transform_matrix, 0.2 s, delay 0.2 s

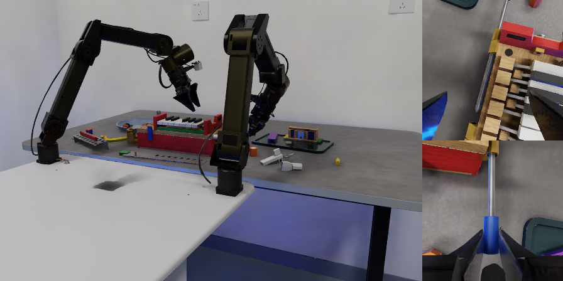R 384 -232 65, 23 48 -85, 96 0 26, 15. L 370 -22 144, 13 -48 -87, -96 -26 0, 85. Camera -817 -631 371, 88 40 -26, 41 -91 -1
right matrix: -0.127 0.964 0.233 0.384 0.879 0.001 0.477 -0.232 0.460 0.265 -0.848 0.065; gripper: 0.015
left matrix: 0.229 -0.965 0.130 0.370 -0.839 -0.263 -0.476 -0.022 0.493 0.000 -0.870 0.144; gripper: 0.085

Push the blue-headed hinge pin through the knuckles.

right matrix: -0.126 0.963 0.238 0.385 0.885 0.001 0.466 -0.223 0.448 0.270 -0.852 0.063; gripper: 0.000
left matrix: 0.229 -0.965 0.131 0.370 -0.839 -0.263 -0.476 -0.022 0.493 -0.001 -0.870 0.144
